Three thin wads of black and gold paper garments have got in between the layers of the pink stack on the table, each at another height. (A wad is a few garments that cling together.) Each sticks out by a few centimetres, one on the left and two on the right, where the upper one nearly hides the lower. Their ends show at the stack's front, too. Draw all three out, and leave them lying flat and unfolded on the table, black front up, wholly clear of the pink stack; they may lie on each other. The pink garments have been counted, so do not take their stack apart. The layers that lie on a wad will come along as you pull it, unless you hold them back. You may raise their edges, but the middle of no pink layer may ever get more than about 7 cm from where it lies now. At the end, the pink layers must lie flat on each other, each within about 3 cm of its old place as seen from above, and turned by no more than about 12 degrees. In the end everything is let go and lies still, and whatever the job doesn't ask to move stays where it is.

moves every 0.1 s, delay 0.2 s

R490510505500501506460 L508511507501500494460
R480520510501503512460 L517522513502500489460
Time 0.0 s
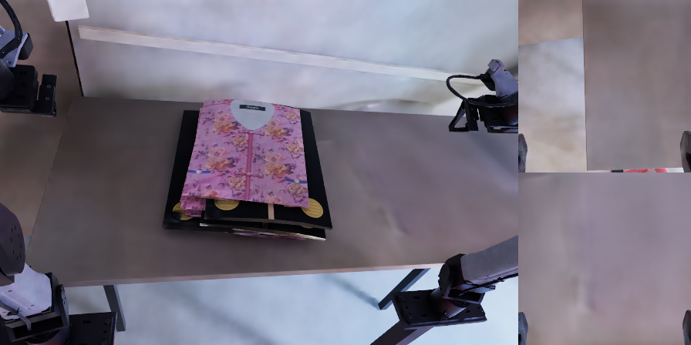C547 R635611400491589545599502516089 L416613368494589545599500513089

R477521511502503514460 L519523515503500487465
R472518515505503517470 L523521520506500485485
R469513519508504519480 L526517524509499483492
R471510517508504518494 L525514522508499484500
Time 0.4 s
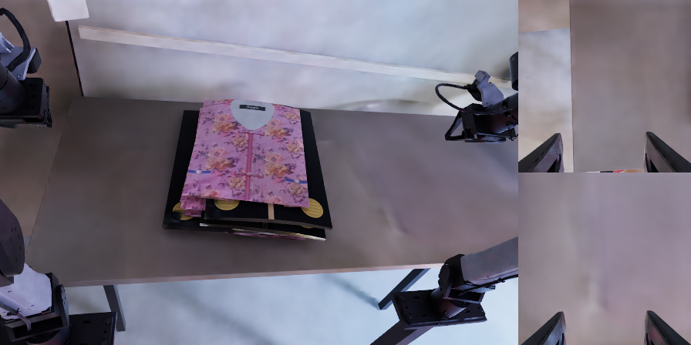C547 R631621401484590541599511512036 L419622370503590543599491514045

R469511519508504519500 L526515523508499483500
R468512521509505520500 L527516525509499482500
R471509519508504518500 L525515522508500483500
R469509520508504519500 L527516523508500482500
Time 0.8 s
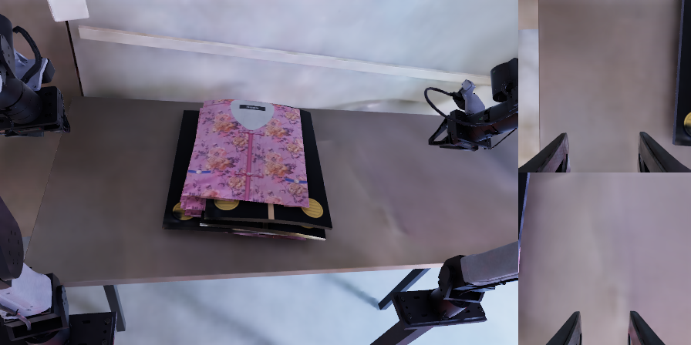C547 R622631404471586543595529507030 L426632376517587546595474515045

R468508523509505521500 L528515527510500482500
R471507520509504519500 L525514524508500483500
R469508520509504520500 L526516525508500482500
R468506523510504521500 L526516528509500481500
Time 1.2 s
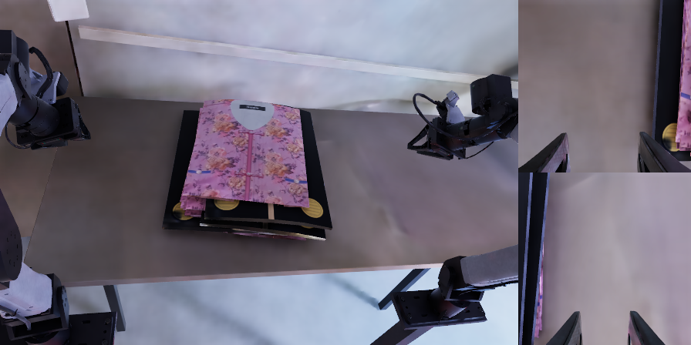C547 R614640407460580545590544502030 L433640381529582550590459515045

R470504521509503519500 L525516524507501483500
R469505522509504520500 L527518525507501482500
R468506525509504521500 L528516528508500481500
R471507522508503519500 L525514524508500482500
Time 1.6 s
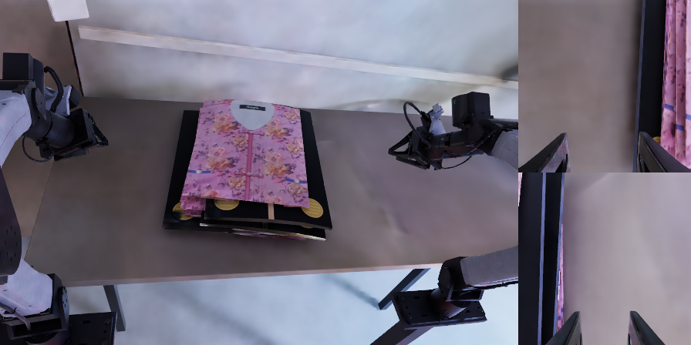C547 R607646410451573549583556500030 L438647386538576553584447514045

R470509523507503520500 L526516525507500481500
R468508525509504521500 L526515528509500481500
R470505523508503519500 L525512525508501483500
R469507523508504520500 L526514525508501482500
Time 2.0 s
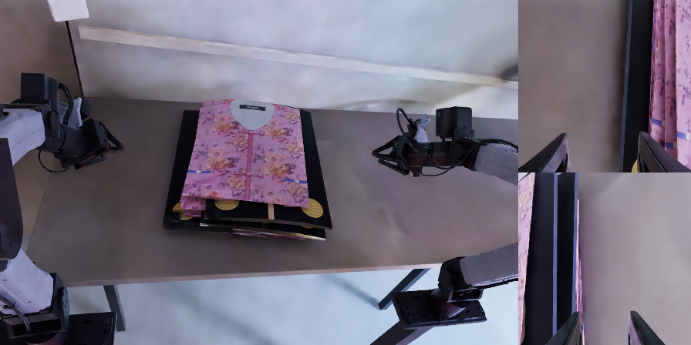C547 R598656413442563552571570495030 L446658392550566556573433514045

R469504526510504521500 L527512527509501481500
R472502523510503519500 L524510524509501482500
R471503522509503520500 L525511523509501482500
R472497523511504520500 L524507524510501482500
